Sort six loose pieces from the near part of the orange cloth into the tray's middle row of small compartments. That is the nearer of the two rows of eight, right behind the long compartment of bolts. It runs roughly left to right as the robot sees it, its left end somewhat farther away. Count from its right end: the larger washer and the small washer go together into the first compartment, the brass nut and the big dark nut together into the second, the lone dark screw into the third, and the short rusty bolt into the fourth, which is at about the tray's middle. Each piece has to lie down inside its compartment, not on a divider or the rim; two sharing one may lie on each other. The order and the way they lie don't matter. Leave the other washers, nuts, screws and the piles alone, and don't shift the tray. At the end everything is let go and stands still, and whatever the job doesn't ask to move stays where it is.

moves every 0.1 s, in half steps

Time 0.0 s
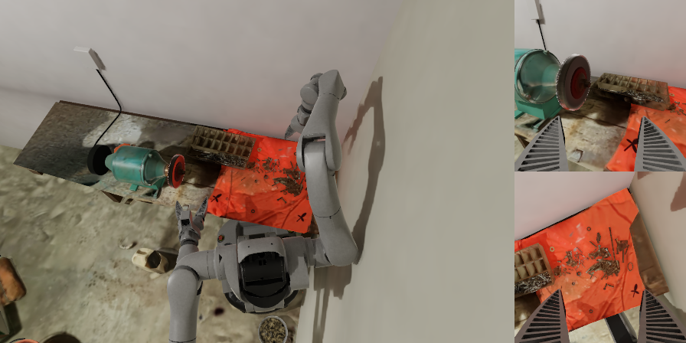C562 R537769424494600500581505442119e545661349 L418811381486540591599501514119e425763220

L519502512499508506460
L538504523499516512460
L562504538497532524460
L575508547496544532460
L577506547498550536467
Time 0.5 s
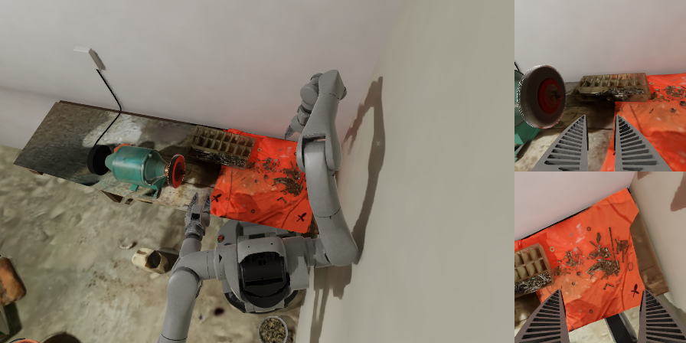C562 R537769424494600500581505442119e545661349 L432812388502541591598519490037e411767229

L571504545498552536491
L567506542498552536500
L562504542497550538500
L558504539497550538500
L554502539499550538500
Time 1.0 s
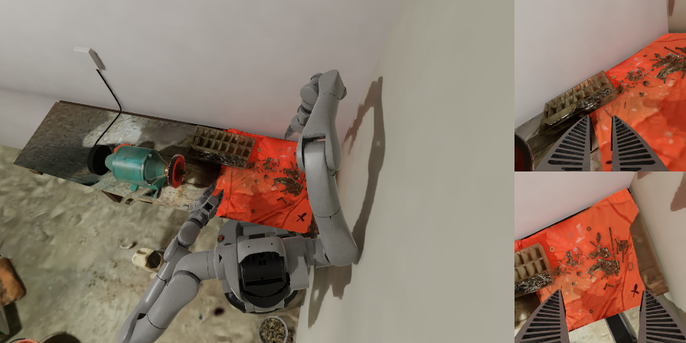C562 R537769424494600500581505442119e545661349 L449814398528549583573545449032e386766253

L550502538499550538500
L548500538499550540500e425436638
L546500538495550540500e438420652
L546500538491550539500
L537492547493548539500
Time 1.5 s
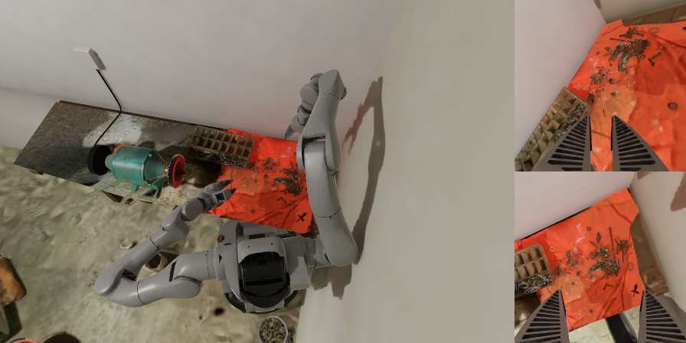C562 R537769424494600500581505442119e545661349 L465819402544566561527555421032e371752288

L530480556497548540500
L535474563497552542500e513512663
L544468572494560548500e530534687
L561464576492566549500e551522716
L571462577492572553500e573492734
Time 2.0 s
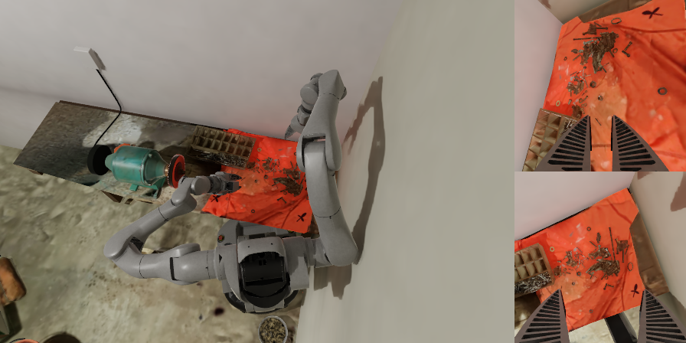C562 R537769424494600500581505442119e545661349 L473823408544581539487549414032e374750318

L573462577493576558500e596458739
L573464577493576558500e611392731
L573462579496570554500e632342707
L567462582496566552500e659316674
L568470585496562548500e695324642
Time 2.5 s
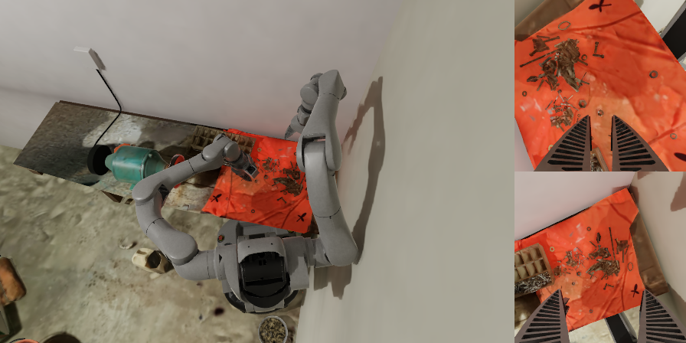C562 R537769424494600500581505442119e545661349 L489825417523597508430522432032e400733359

L576474588497558542500e730352602
L572504569498552534500e729416559
L567536550496546532500e735474526
L549554526498526518500
L535562510499512506500e589528499
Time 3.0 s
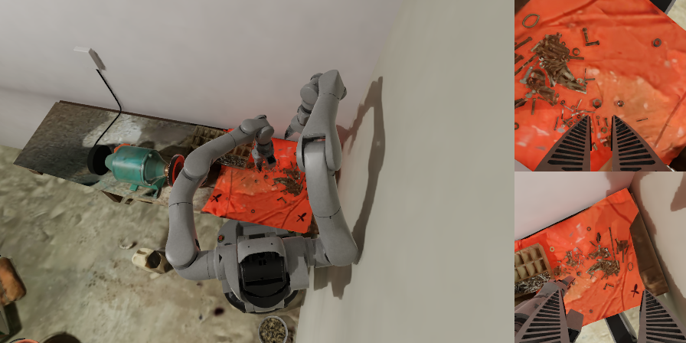C562 R537769424494600500581505442119e545661349 L501833430500600500409500459032e445719372

L516572502
L514566504
L510554501
L508540499e533516494
L504520500e523502495
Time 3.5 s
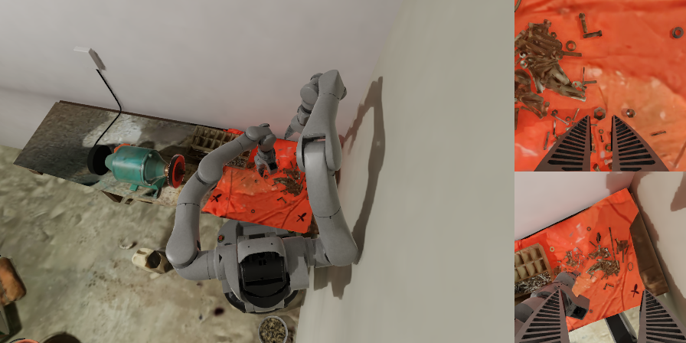C562 R537769424494600500581505442119e545661349 L503847430500600499408499460032e455726372

L505500505
L504496502
hold
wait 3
L500508496
L501516494
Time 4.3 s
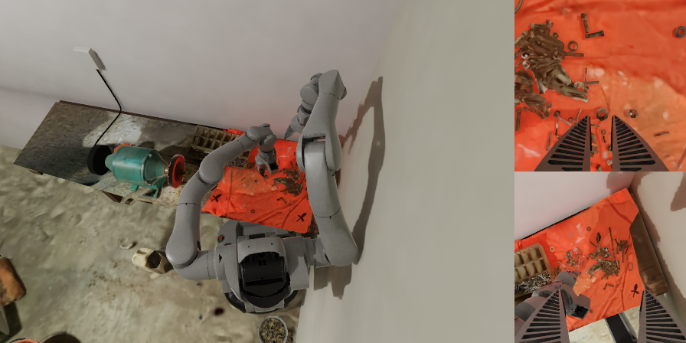C562 R537769424494600500581505442119e545661349 L504847430500600500408500460032e456726371

L498518496
L496520498
L496520500
L498518502e517504496
L498518502e519502494
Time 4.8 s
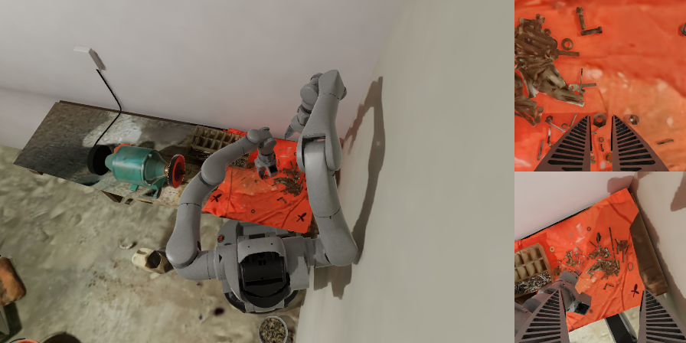C562 R537769424494600500581505442119e545661349 L503852429500600499408499460032e457728371

L503510504
L502508502
L500510498
L500508498
L498506500
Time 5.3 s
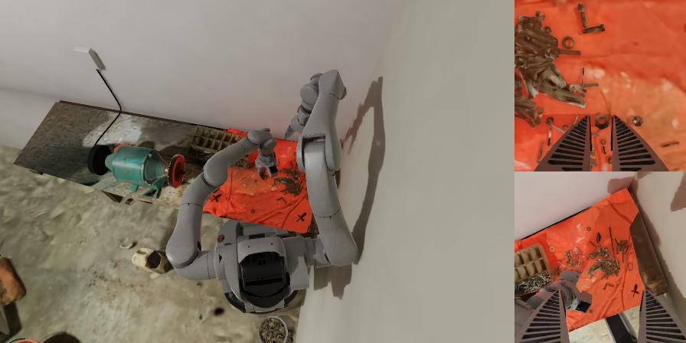C562 R537769424494600500581505442119e545661349 L504854430500600499408500460032e459729370

L498504500500500500480
L498502500500500500480
L498502502500500500492
L498502502500500500494
L498502500500500500494
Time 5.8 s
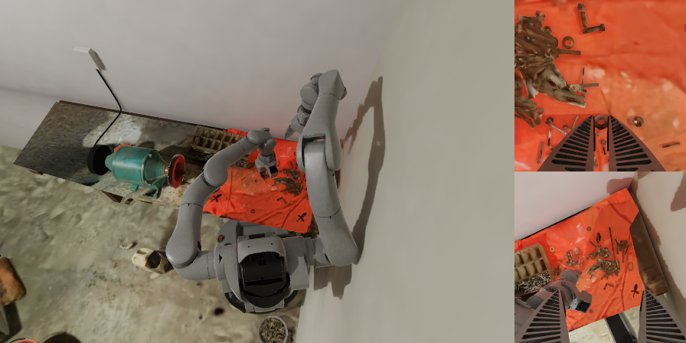C562 R537769424494600500581505442119e545661349 L504854430501600499408500460019e459729370

L498502500500500500494
L498488500500500500504
L498476500
L500450502e492456501
L500432502e490444499
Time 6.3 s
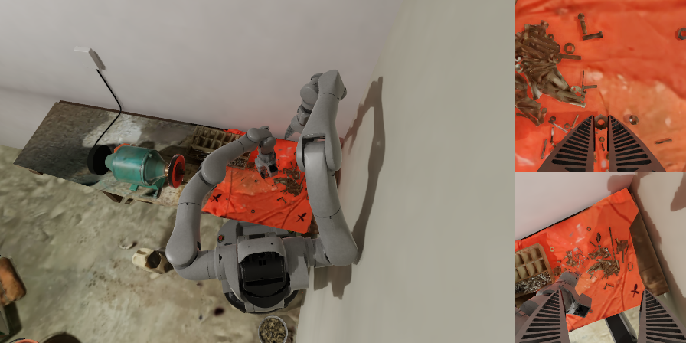C562 R537769424494600500581505442119e545661349 L504848429501600499408500460019e458725371

L499450510
L497480508
hold
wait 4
L489486511502494498500
L477472521504490497500
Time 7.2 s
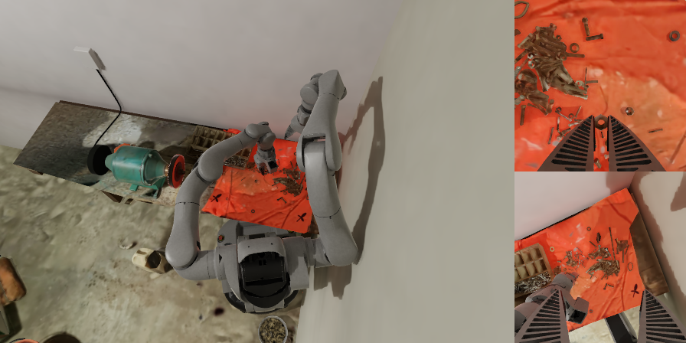C562 R537769424494600500581505442119e545661349 L502842431501600500409501458019e454719371

L454454549509474493500
L436444567513458490500
L413450586518444486500
L402462593522434483500
L396476596522432483500
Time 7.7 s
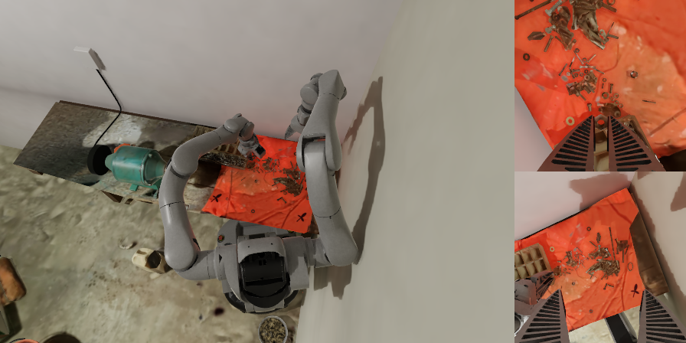C562 R537769424494600500581505442119e545661349 L485832449510598517437519425019e436710371

L396482594520432484500
L409502584516446486500
L425518572513458490500
L452536545509472493500
L477542525504482497500
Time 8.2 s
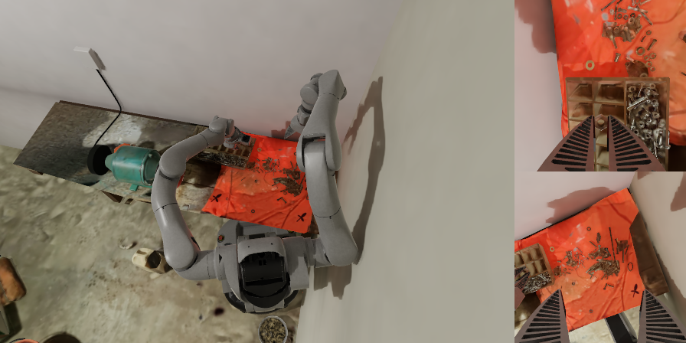C562 R537769424494600500581505442119e545661349 L466834467509594532472534410020e426713370

L493528509500492498500
L500512502e494514501
L504502500e492508499
L496506500
L498504498
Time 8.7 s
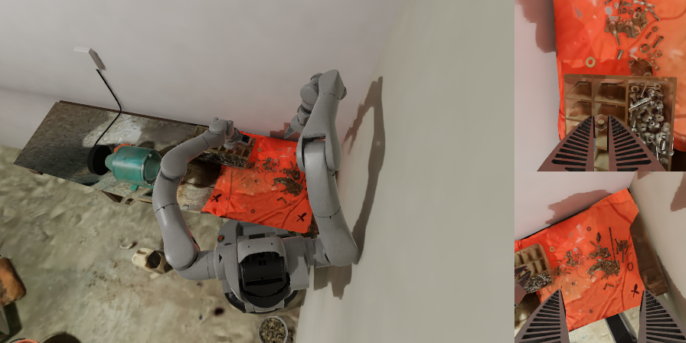C562 R537769424494600500581505442119e545661349 L466837468509594532475534409020e426716371

hold
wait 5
L502512500
L502526500
L502538502
L502544504
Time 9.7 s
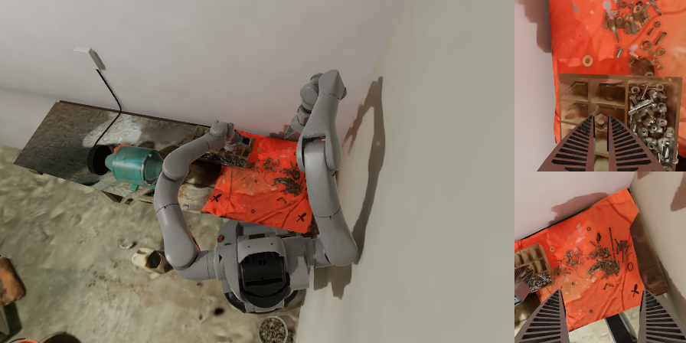C562 R537769424494600500581505442119e545661349 L466842468509594533475534409020e427719372

L502534502
L502522500
L502510500500500500514
L502504500500500500506
hold
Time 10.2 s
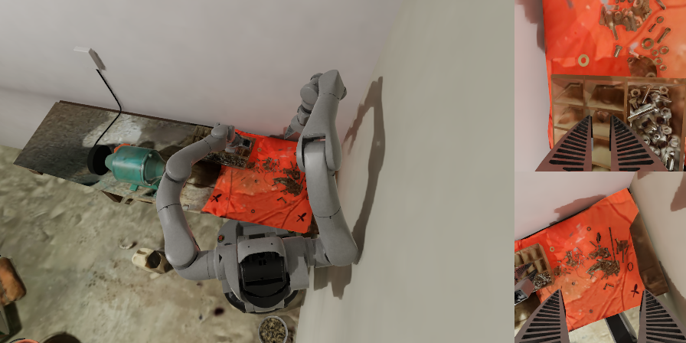C562 R537769424494600500581505442119e545661349 L467846468509594533475534409027e428722372

hold
hold
hold
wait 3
L498482498
L498462496
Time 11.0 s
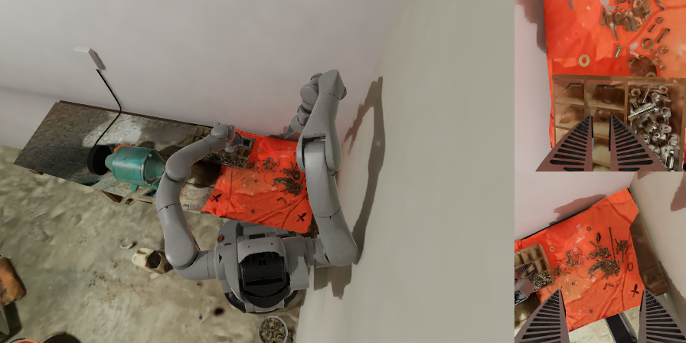C562 R537769424494600500581505442119e545661349 L466844468509594533475534409025e428720372

L499440494
L497428494
L519436460494506501500
L539450424487514505500
L557478396481520510500
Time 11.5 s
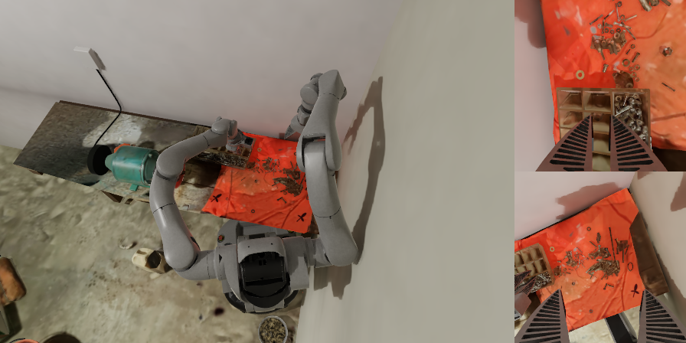C562 R537769424494600500581505442119e545661349 L471832457509596526468527409025e425710370

L564502387476522511500e518490500
L570524384475524511500e531508508
L564542383473524511500
L556552404479522510500
L547556423483518508500
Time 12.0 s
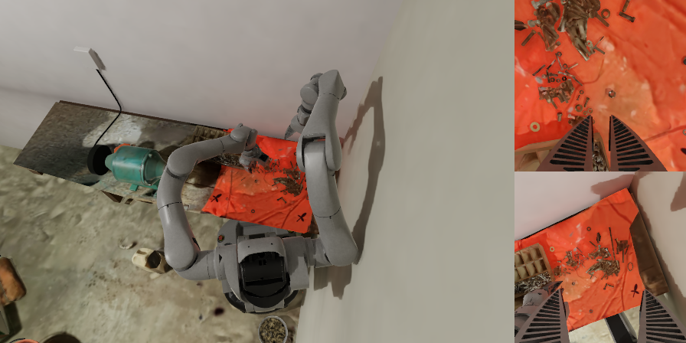C562 R537769424494600500581505442119e545661349 L486839430502600504450505414025e433711371

L531552445489510505500
L520544466494506503500
L508526485
L503508494
hold
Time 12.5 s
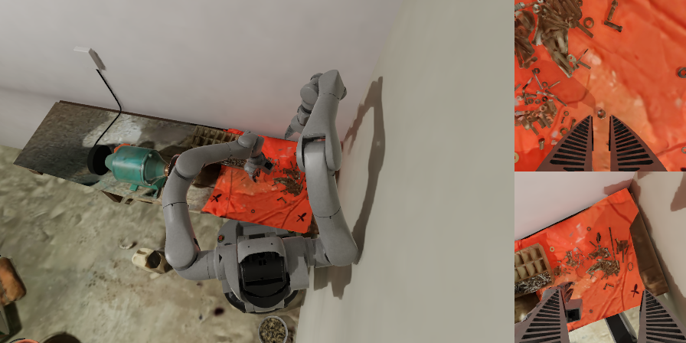C562 R537769424494600500581505442119e545661349 L490847424500600500446500416025e438716372

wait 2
L500510498500492500500
L502520498500480500500
L502526496498486500500
L502526498
L502522498
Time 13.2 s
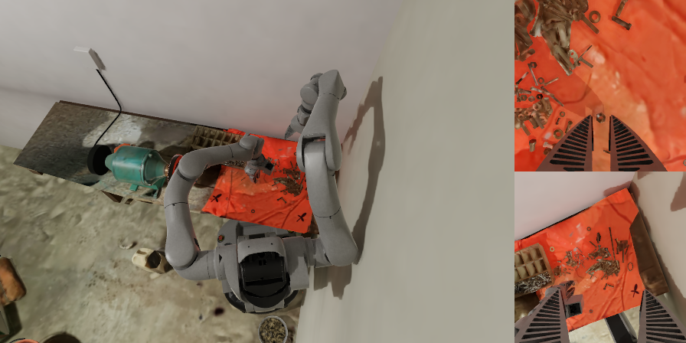C562 R537769424494600500581505442119e545661349 L490851424500600499453499412025e440719373

L502518498
L500512500
L500508502
L502506502
L502506500e508492499
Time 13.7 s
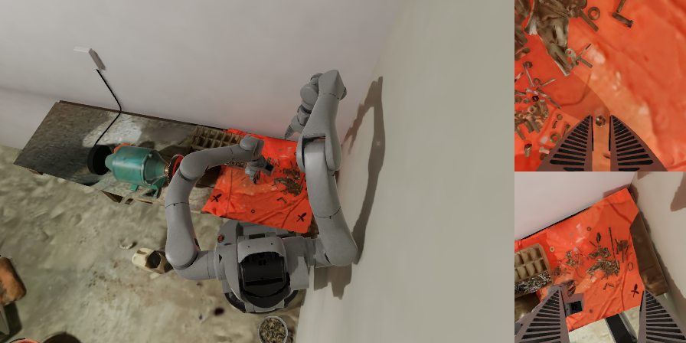C562 R537769424494600500581505442119e545661349 L490854424500600499453499412025e440721373

L500504500502500500483e508492499
L502498502502500500483
L500500498500498500494
L500500498500498500495
L502500498500500498495
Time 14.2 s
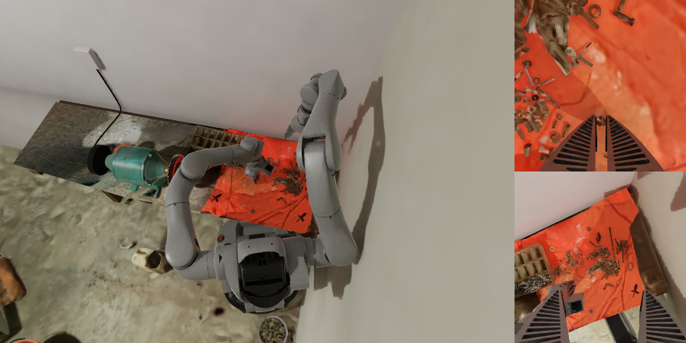C562 R537769424494600500581505442119e545661349 L490854424500600500453500412014e441720373

L502500500500500498495
L500486500500500500504
L500474500
L500450500
L500434502
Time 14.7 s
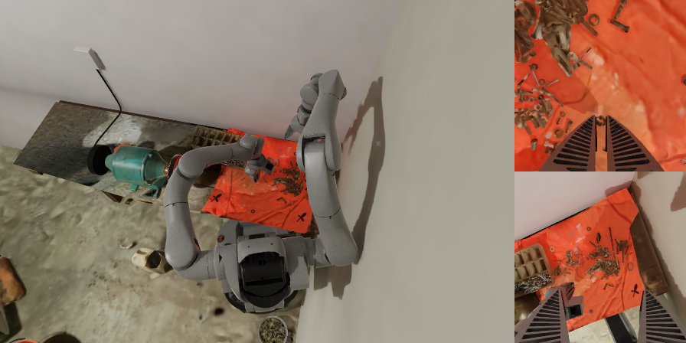C562 R537769424494600500581505442119e545661349 L490848423500600500453500412014e440716372

L500454504
L498482504
hold
hold
hold
L492484515502498498500
